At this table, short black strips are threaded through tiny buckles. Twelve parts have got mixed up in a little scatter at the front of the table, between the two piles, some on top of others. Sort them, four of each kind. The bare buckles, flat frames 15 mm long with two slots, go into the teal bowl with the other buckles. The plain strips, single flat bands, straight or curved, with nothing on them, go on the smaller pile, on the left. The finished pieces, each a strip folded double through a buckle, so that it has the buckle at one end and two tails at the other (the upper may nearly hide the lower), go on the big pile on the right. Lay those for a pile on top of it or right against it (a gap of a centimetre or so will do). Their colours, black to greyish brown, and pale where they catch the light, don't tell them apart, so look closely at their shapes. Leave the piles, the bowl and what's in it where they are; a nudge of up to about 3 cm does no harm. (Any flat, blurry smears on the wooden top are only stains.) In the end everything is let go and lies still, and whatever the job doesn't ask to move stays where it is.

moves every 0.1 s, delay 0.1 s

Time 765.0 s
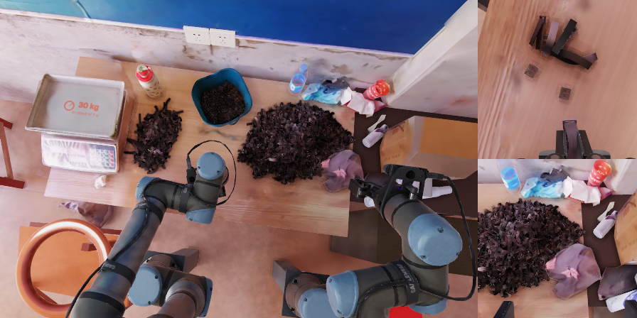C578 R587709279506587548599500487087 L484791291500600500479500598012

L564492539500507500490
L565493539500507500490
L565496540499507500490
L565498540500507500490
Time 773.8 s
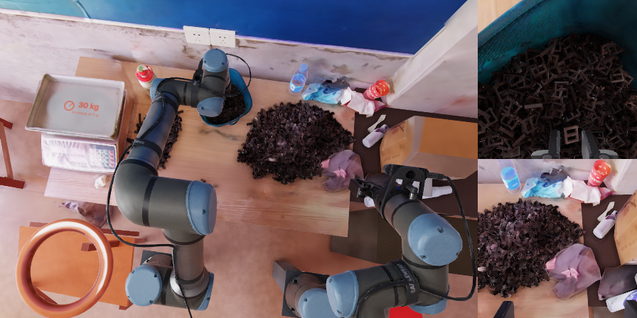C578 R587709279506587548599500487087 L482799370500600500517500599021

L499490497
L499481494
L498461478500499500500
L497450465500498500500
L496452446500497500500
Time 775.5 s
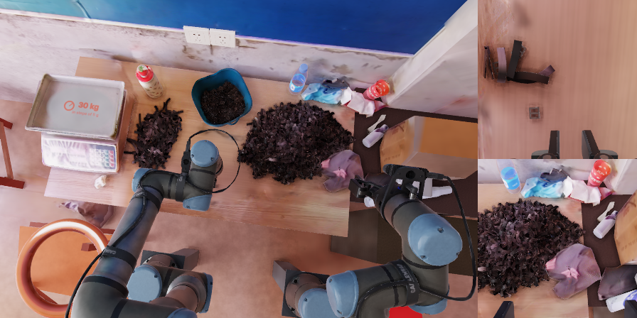C578 R587709279506587548599500487087 L477795295500600500507500600021

L499516475
L500507490
L500504495
hold
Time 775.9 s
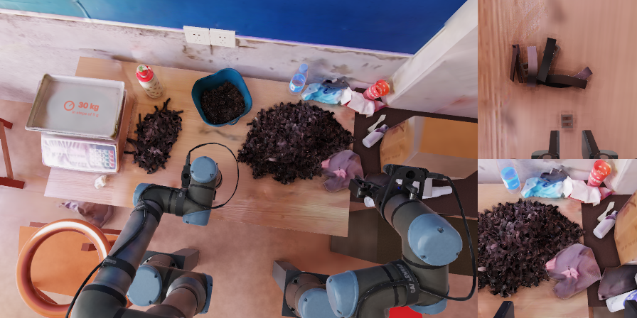C578 R587709279506587548599500487087 L476801287500600500506500600021

hold
L500506499
L500512499
L500520499
L500523499
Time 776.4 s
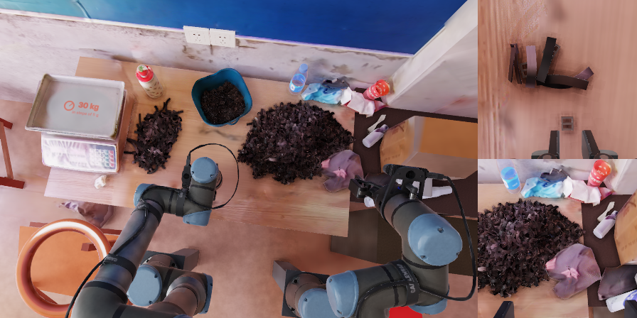C578 R587709279506587548599500487087 L476803287500600500506500600021

L500523499
L500520499
L500513499
L500508499
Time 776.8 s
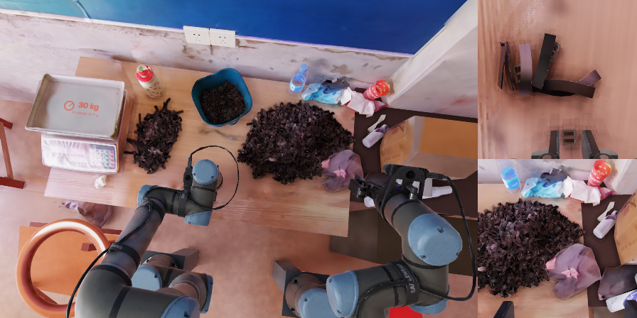C578 R587709279506587548599500487087 L476811287500600500506500600021

L500503500
L500502500
hold
hold
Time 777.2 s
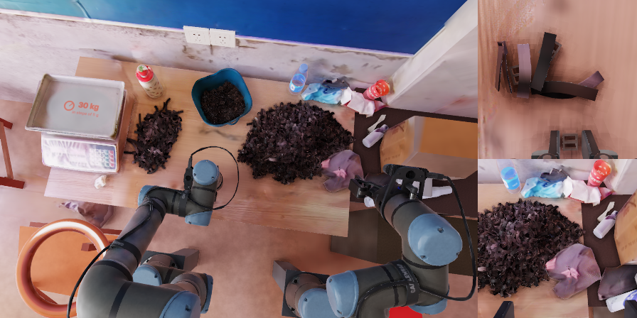C578 R587709279506587548599500487087 L476812287500600500506500600021

L500500499500500500478
L500500499500500500478
L500500499500500500479
L500500500500500500489
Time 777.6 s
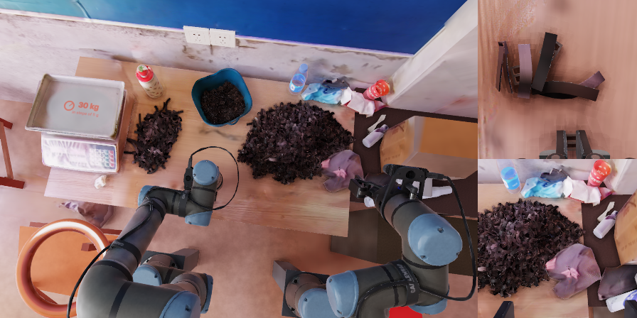C578 R587709279506587548599500487087 L476812287500600500506500600011

L500496500500500500489
L500492500500500500489
L500481500
L500474501
L500467501
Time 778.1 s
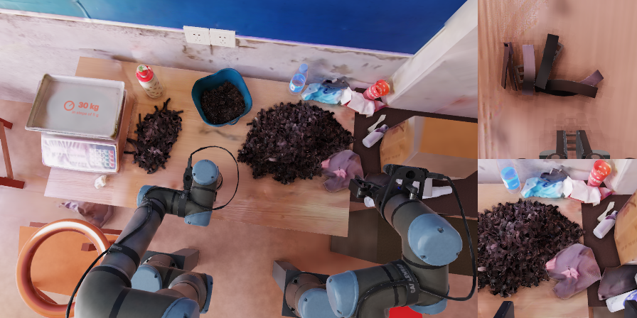C578 R587709279506587548599500487087 L476808287500600500506500600011

L500466501
L500471501
L500477501
L500488501
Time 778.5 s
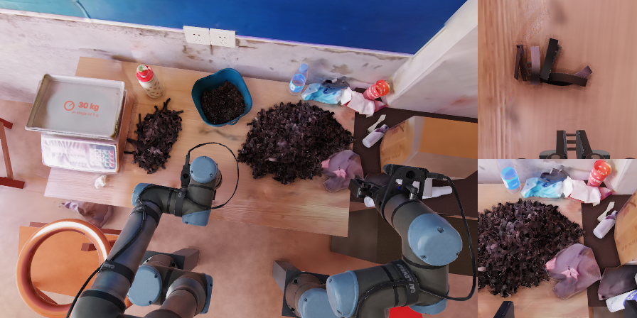C578 R587709279506587548599500487087 L476797287500600500506500600011

L500494501
hold
hold
L501493510
L501487520
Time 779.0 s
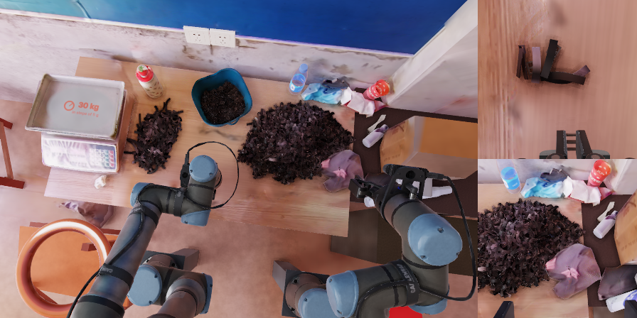C578 R587709279506587548599500487087 L476795287500600500506500600011

L502476544
L502470561
L502468576
L502472577
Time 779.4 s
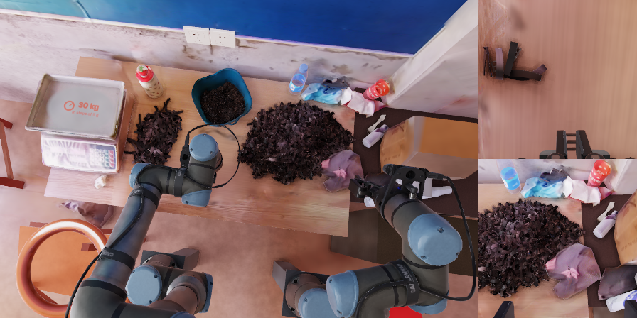C578 R587709279506587548599500487087 L477786303500600500506500600011

L502480580500501500490
L503484581
L503495582
L503502581
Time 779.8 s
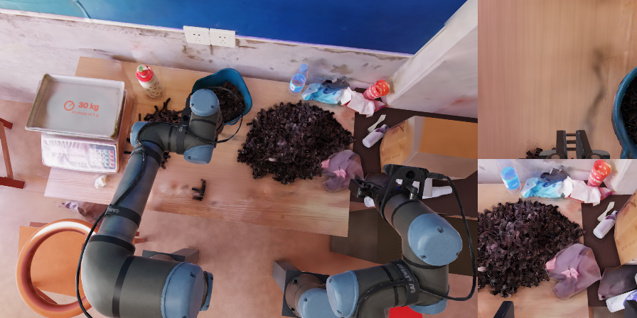C578 R587709279506587548599500487087 L478779332500600501507499600011

L502520578499501500490
L502531574
L501543556
L501544541
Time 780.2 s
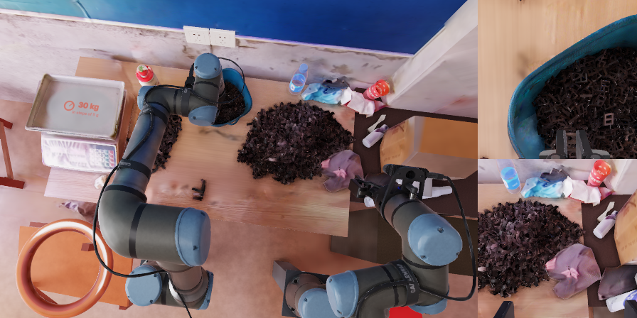C578 R587709279506587548599500487087 L479786360500600500508500600011

L500536521500500500514
L500525513500500500509
L500512504500500500509
L499506502
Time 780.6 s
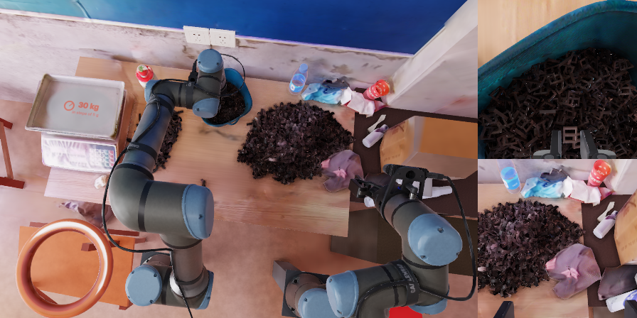C578 R587709279506587548599500487087 L479797368500600500508500600020

hold
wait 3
L499490496
L498479492
L494460472
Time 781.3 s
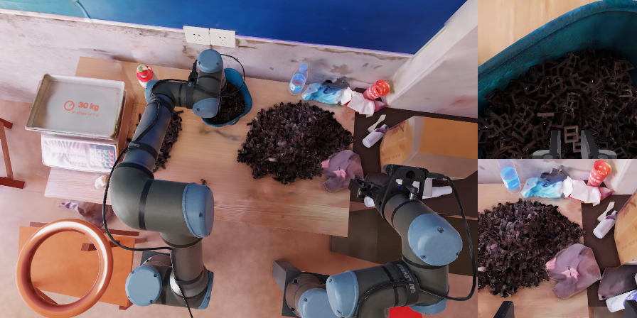C578 R587709279506587548599500487087 L479796368500600500508500600020

L489449456500501500500
L485455435
L483468429
L482488421
